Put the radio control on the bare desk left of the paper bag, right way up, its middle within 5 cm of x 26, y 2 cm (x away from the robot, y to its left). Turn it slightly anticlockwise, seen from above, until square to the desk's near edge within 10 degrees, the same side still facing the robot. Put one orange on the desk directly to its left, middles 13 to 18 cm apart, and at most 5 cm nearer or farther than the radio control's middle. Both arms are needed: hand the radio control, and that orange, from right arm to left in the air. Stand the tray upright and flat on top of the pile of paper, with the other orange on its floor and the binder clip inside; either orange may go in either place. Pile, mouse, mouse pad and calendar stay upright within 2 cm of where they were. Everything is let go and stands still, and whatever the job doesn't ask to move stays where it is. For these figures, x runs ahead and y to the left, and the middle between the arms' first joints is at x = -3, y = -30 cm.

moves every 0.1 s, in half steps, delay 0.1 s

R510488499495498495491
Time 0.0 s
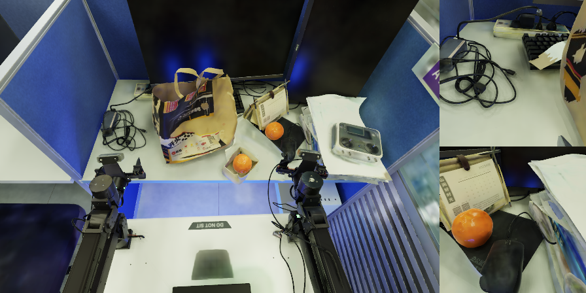C556 R574677360513520597599509485087 L420684358494525597600495507087

R518474498490496489491
R522460495488492483485
R522458495485490482489
R524458495481488480482
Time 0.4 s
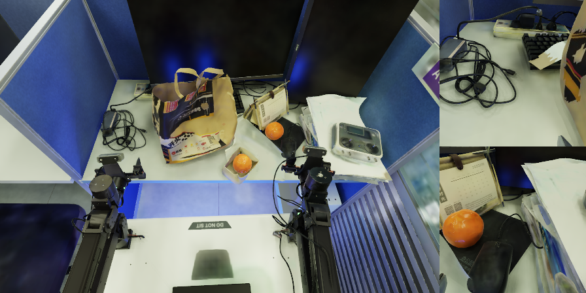C556 R579672359514526596599501486070 L420684358494525597600495507087

R526458495481488478487
R529456494481486476480
R533456494478486475486
R536458495478486475482
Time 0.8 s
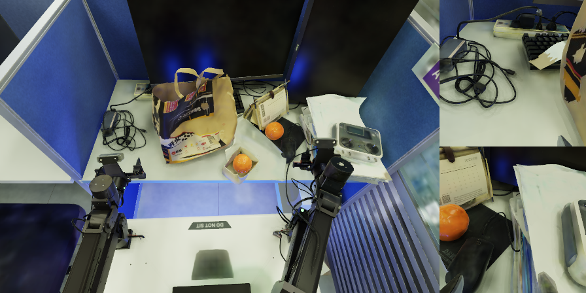C556 R587663358514536592599487491046 L420684358494525597600495507087

R536464495478486475489
R540470495479486477488
R544472494479486477493
R548476494479486477490
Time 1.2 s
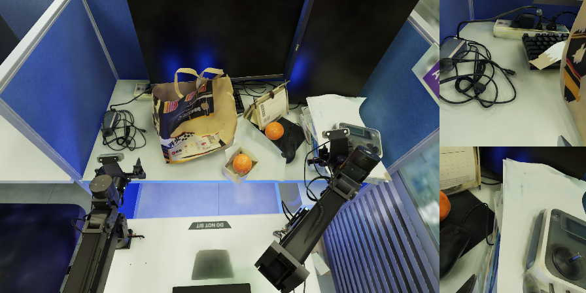C556 R596657357514546587596473499029 L420684358494525597600495507087

R550478493480486474493
R554480495478484475490
R560478494478484473493
R564476494476484473490
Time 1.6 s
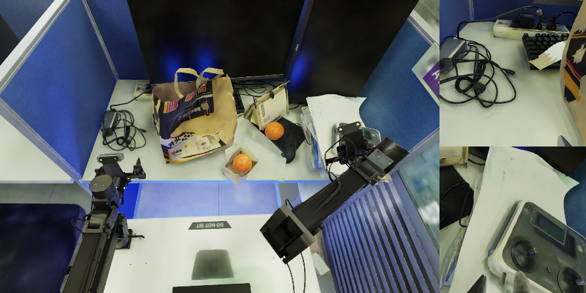C556 R608653355516556581591459510017 L420684358494525597600495507087

R558478494478486475493
R540484495483488480500
R533488494486492484495
R531488494486494486500
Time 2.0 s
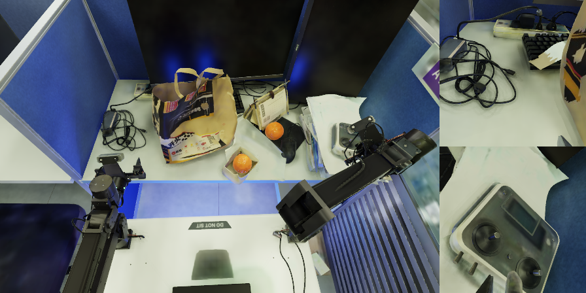C556 R618650354519562576584450521007 L420684358494525597600495507087

R530490496488494487500
R524492495489494489500
R520494495491496491500
R516494496493496493496
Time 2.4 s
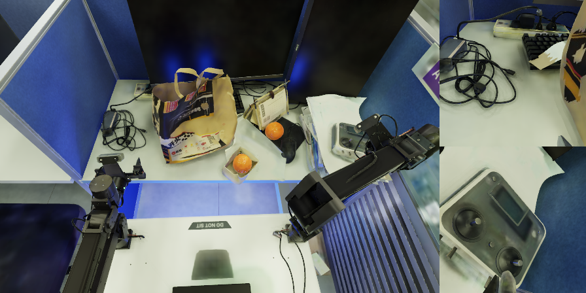C556 R624648354521566572579445527003 L420684358494525597600495507087

R514494496493498495500
R512494496493498495500
R512494496495498495500
R512496496495498495500
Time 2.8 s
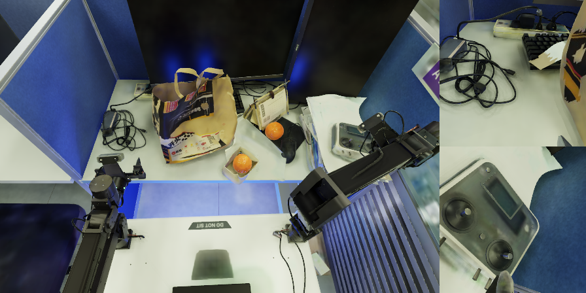C556 R627647353523567570577443530000 L420684358494525597600495507087

R506498497
hold
hold
hold
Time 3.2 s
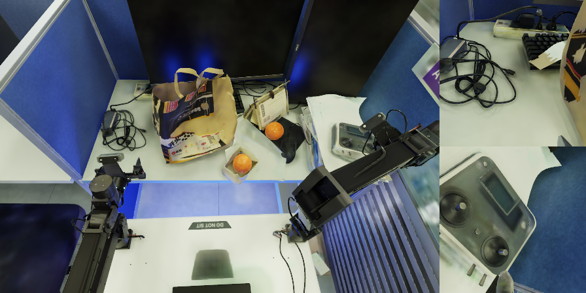C556 R628647353523568570576443531000 L420684358494525597600495507087

hold
R510508499497492494500
R522516499496486486500
R536528501495478478500
R543534504494472473500
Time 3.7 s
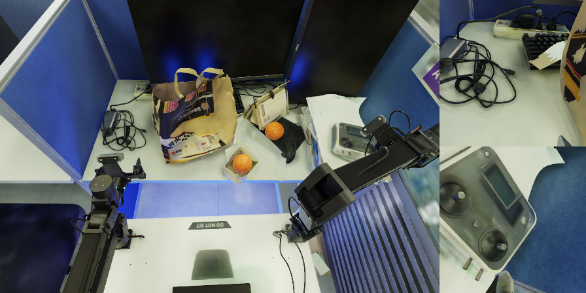C556 R632650352524569569570439537000 L420684358494525597600495507087

R547540504494468471500
R547538504494466469500
R549538504494466469500
R549538504494466467500
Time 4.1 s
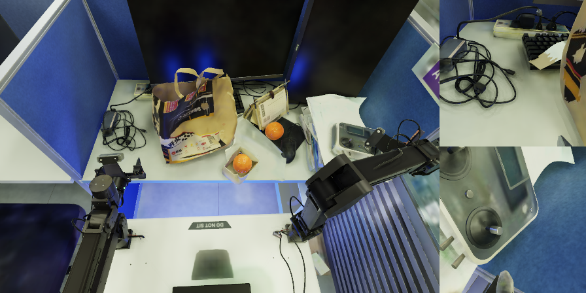C556 R642659351523568569550431552000 L420684358494525597600495507087

R547540504494466469500
R547538506494466469500
R541544521497472474500
R537546537499478478500
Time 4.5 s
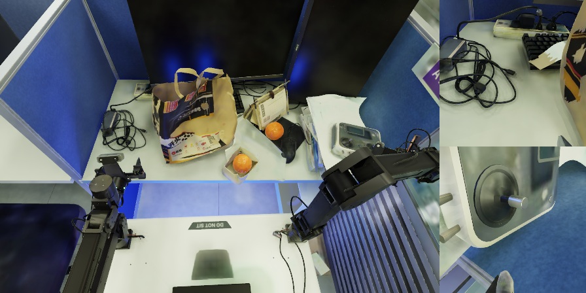C556 R652668351522568570527427563000 L420684358494525597600495507087

R523532533500486486500
R513534541501492494500
R510540547
R509536539
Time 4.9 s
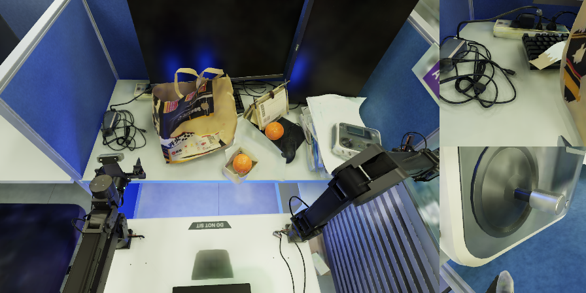C556 R656676359521567571518426565000 L420684358494525597600495507087

R483518526
R462504519
R446500521
R441496524
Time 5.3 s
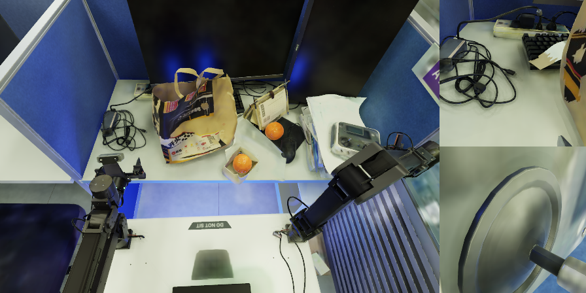C556 R651679362523568570518426565000 L420684358494525597600495507087

R435498525
R432500523
R436500521
R440500520
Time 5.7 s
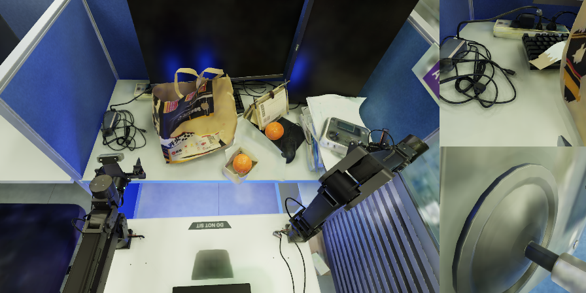C556 R640679366523568570518426565000 L420684358494525597600495507087

R465474507
R483448496
R484414484504502503500
R477398477504506501500
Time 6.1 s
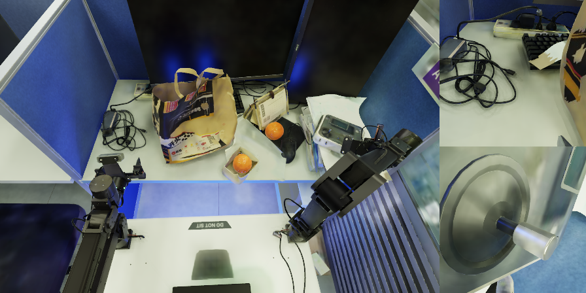C556 R636670366523567570518426565000 L420684358494525597600495507087

R450426485508516501514
R430462491510524503514
R443488496508522503511
R451488498510526501512
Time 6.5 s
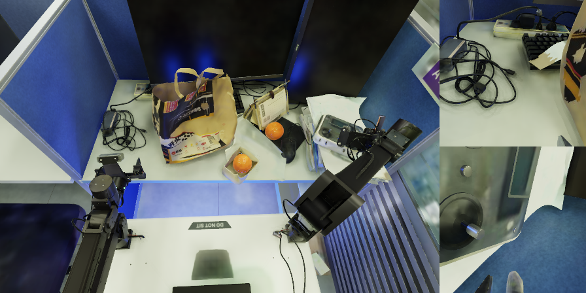C556 R625659364531563571523423559013 L420684358494525597600495507087

R443488499514530498510
R460490499510522499506
R467488498510522499509
R460492499510524499508
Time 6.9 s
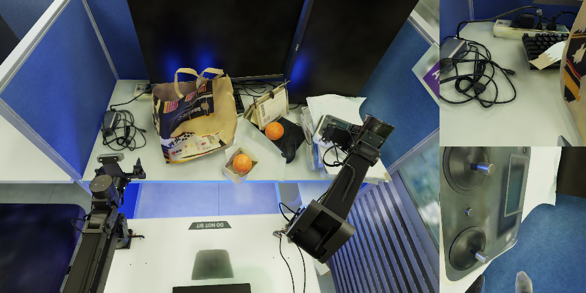C556 R616658364542560569529420552027 L420684358494525597600495507087

R449488499512524498511
R457488496512526498508
R461492495512526498511
R463496495510524499507
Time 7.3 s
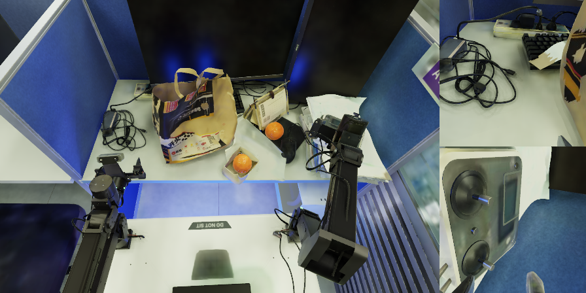C556 R605656365551554567532416544040 L420684358494525597600495507087

R466502499510524499512
R468506500512526496509
R470514504513526494512
R473518506513526492508
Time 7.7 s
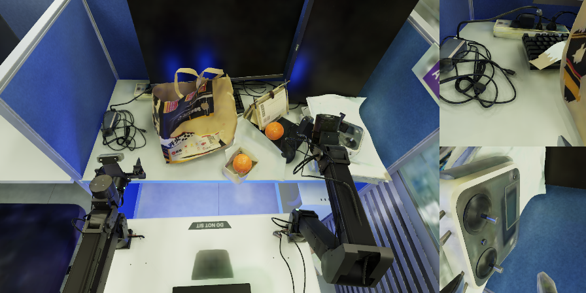C556 R597658367560549563533413536055 L420684358494525597600495507087

R476532513517528490514
R476542519520530485511
R488526514517522490506
R494518513517518492513
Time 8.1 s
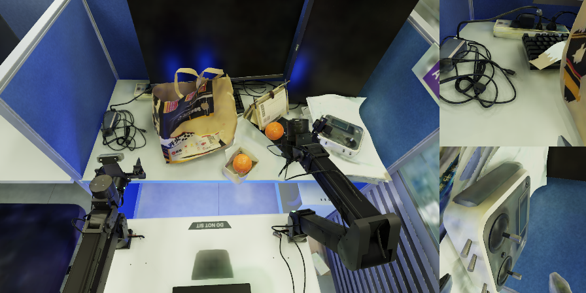C556 R592666370571541558530409528068 L420684358494525597600495507087

R494520513517518492512
R490530513513516490507
R493520511513514492500
R497510506513512494500
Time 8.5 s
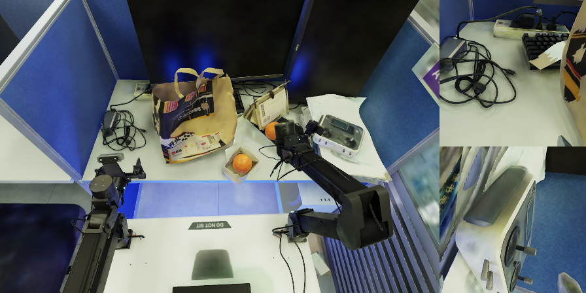C556 R590672374577533554526406520080 L420684358494525597600495507087

R497508504511510494507
R498508502509510495507
R498508502507508495500
R498508502507508495500
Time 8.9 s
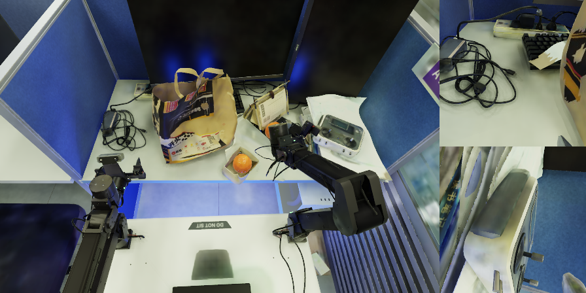C556 R589674375580530552525404516086 L420684358494525597600495507087

R498508502507508495500
R498508502507508495500
R500504500507508495500
R502498498506506497500
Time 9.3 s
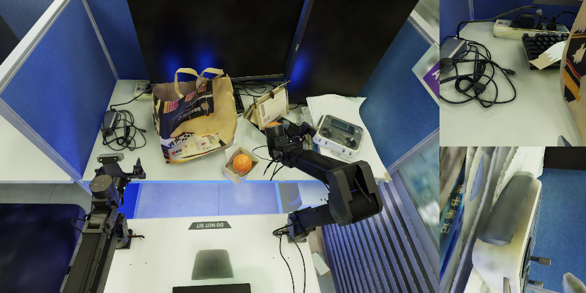C556 R589676376582527550523404514086 L420684358494525597600495507087

R503496496506504497500
R503494496
R501494496
R503494496
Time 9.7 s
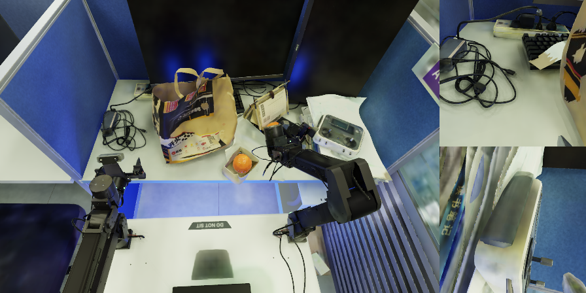C556 R589677376582526550523404513086 L420684358494525597600495507087

R503494496
R503494496
R501496496
R501496496
R503494494
R503494496
R503496496
R503496496
R503496496
R503494496
R503496496
R501496496
R501496494
R503496494
R503496494
R503496496
R503494496
R503494496
R503496496
R503496496
R526498497502510500500
R548500500500516500500
R560506508500520502500
R559510516501518504500
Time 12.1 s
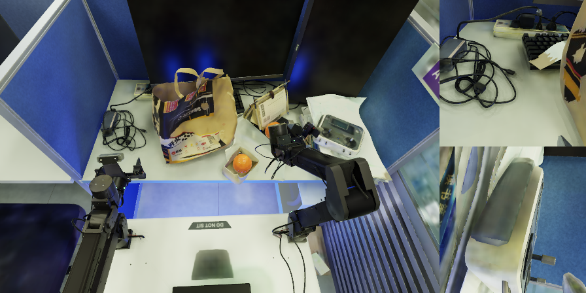C556 R596677377586527543524404512086 L420684358494525597600495507087

R551510517501514504500
R545510516500512502500
R524504511500506502460
R509500505502502500460
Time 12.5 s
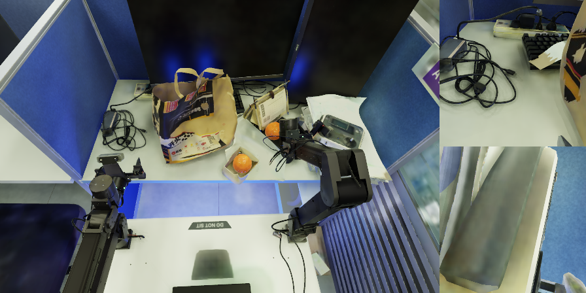C556 R604679379589529535527404511074 L420684358494525597600495507087

R500498502502500500460
R500496500504502497460
R500496500504502499460
R500494500504502499460
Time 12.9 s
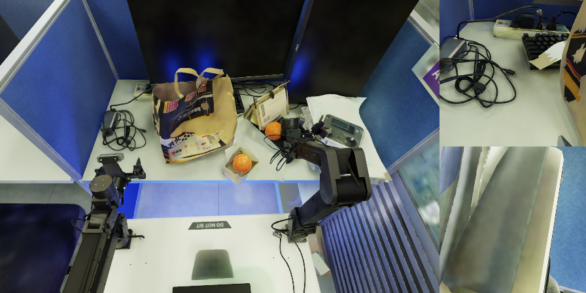C556 R604680380589530536527404511054 L420684358494525597600495507087

R500496500
R500468500
R500442500
R495422493504496501490
R492418485502494502460
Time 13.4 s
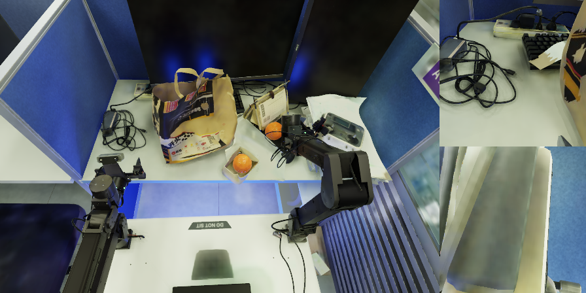C556 R604673380587532537529405512048 L420684358494525597600495507087

R496426482502496500460
R489420481506494503460
R483412478509492507460
R489426481510496503490
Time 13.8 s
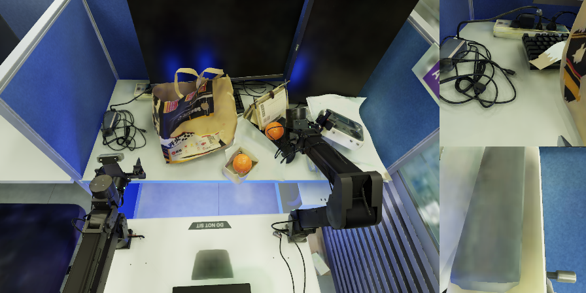C556 R600662377581539545534408518047 L420684358494525597600495507087

R482436488518500512490
R469444492523500521490
R459438493528498531490
R459438491533502532490
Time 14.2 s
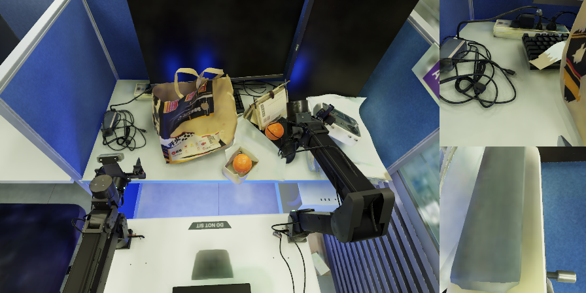C556 R592655377571547552547413514047 L420684358494525597600495507087

R458446489529504534490
R460450485529506534490
R458452485527506537490
R460454485527506537490
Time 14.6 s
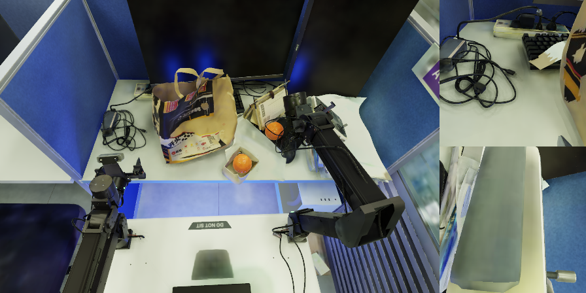C556 R582648375558557558567426507047 L420684358494525597600495507087

R460458485525508539490
R458460485521510540490
R456462488519512540490
R454466488519512540490
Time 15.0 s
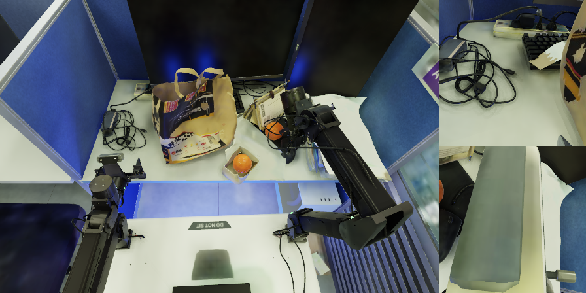C556 R571643372542566562584446500047 L420684358494525597600495507087

R454472488515512540490
R452472488514512543490
R450474490512514543490 L518494496494506499500
R448476491512516543490 L533490492488512498500
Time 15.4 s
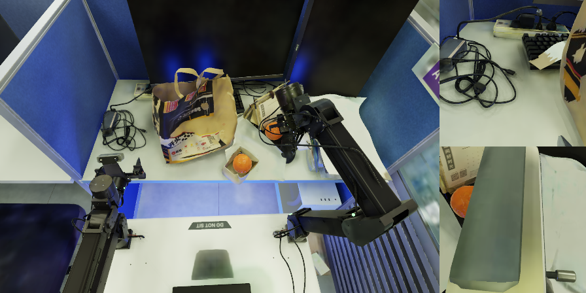C556 R560640369526574562595471496047 L421684357495526596600495506087

R448478491508516541490 L552480483480520499500
R446478491506516542490 L560478478474522501500
R467480496508514527490 L540488483482514500500
R465482497506514527490 L536488479480514505500
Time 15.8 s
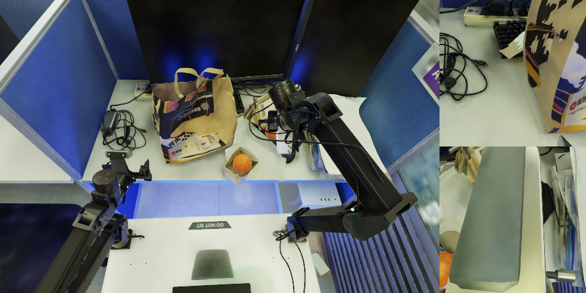C556 R550639366511580559599494490047 L432679354510537592599494492087

R455482494502516532490 L545482472477520507500
R464482499505512526490 L536482479482516504500
R457486498502512528490 L526488480485512508500
R451484494498516533490 L529486476483514510500
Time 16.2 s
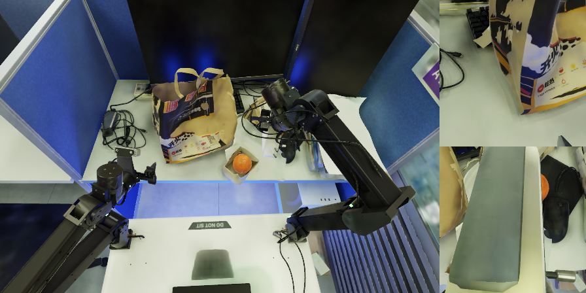C556 R543638364502583556598508484047 L439676350518548586598497481087

R434486489495518539490 L536474469485520512500
R425488486491518541490 L534474467486518514500
R425490484489520540490 L533470463487522520500
R425490484487520540490 L535464459487524524500
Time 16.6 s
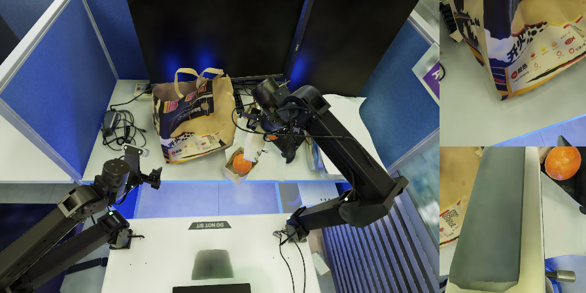C556 R530637360489587548592527473047 L448670343528557578594503465087

R453490492494514527490 L519478473492514517500
R452490490493514525490 L515478474494514517500
R440490488490518528490 L520468467495520521500
R446490491493514525490 L517472476498516516500
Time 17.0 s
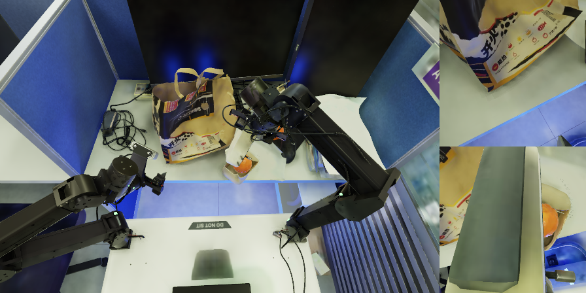C556 R521638357480589541585537462047 L454663336533563570586511450087

R444492487489514526490 L511474476500514518500
R437492484487516526490 L516466472503520522500
R442492488489514524490 L515468476504516518500
R437492480485514526490 L509470477506516517500
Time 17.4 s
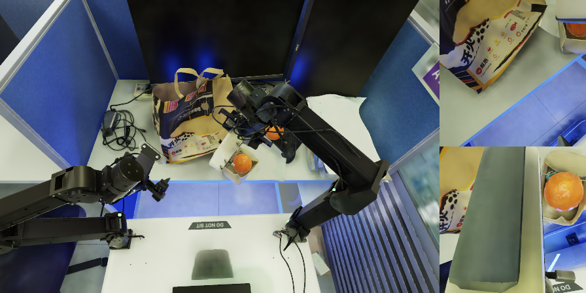C556 R511640353472591532578541452047 L458657331536566566577519439087

R433492479483516526490 L513464474509520519500
R439492482485514524490 L511466478508516517500
R434494476483512524490 L509468479510516517500
R432492473481514523490 L509464477514518516500
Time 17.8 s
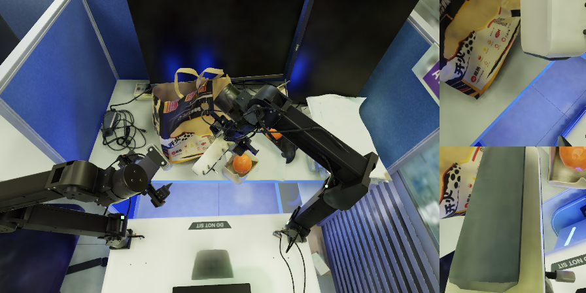C556 R502642349467591524569541440047 L462651326538567564566528431087

R434492473483512522490 L510468481514516512500
R438494472483512520490 L503478490511508511500
R446492477486512518490 L499484494507506507500
R449492481488510516490 L499486496507504505500
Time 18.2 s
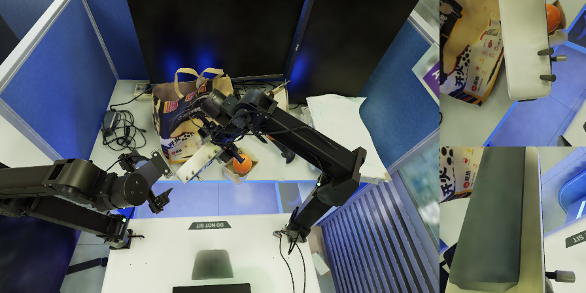C556 R493644344462591515562537431047 L464646322541565563557535426087

R455488482488508518490 L498488498507504505500
R462486487492506515490 L498490500507502505500
R468486488494506515490 L496494503504500503500
R471486492496504513490 L495496505
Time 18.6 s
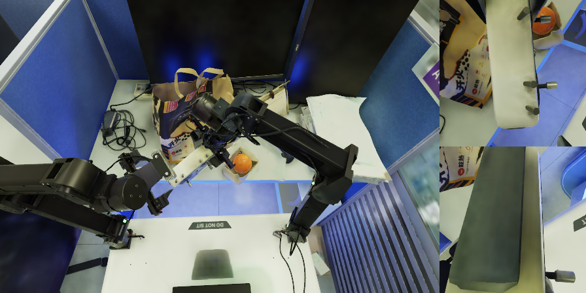C556 R488645341460591511557535426047 L465644321542565563554537425087

R473486492496502513490 L495498507
R473488492496502513490 L495498507
R472486490496502513490 L495498505
R472486490494502513490 L495498505
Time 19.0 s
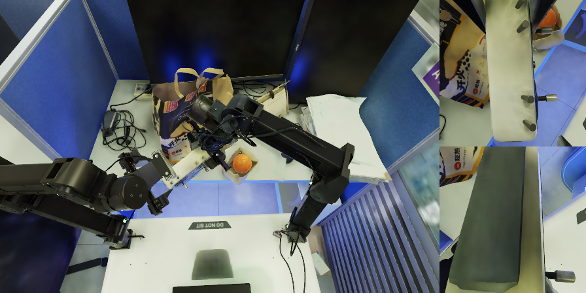C556 R486646340458590509555533424047 L465644321542565563555537425087

R479486493495502511490 L495498505
R484482498500500512490 L495498505
R486480500502500512490 L497498504
R486480500502500512490 L497498504
